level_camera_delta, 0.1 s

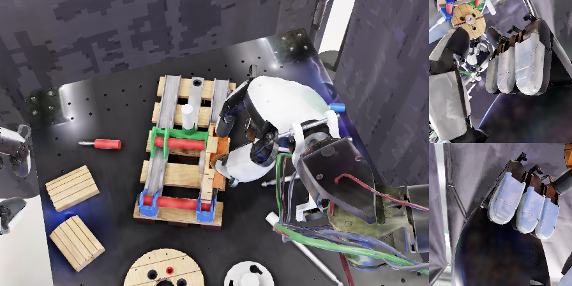R 9 564 312, -87 49 10, -11 1 -99, 28, tips 33 96 71, 33 43 77, 25 75 6, 39 75 -6, 52 74 -22. L -216 515 234, 62 76 19, 4 -28 96, 23, tips 23 -92 68, 22 -43 70, 23 -72 9, 39 -70 -3, 56 -67 -12. Camera 698, 0 87 49, 100 0 0

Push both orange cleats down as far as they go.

R501508499498500498498t500500500i500500500 L500500500500500500506t500500500i500499500
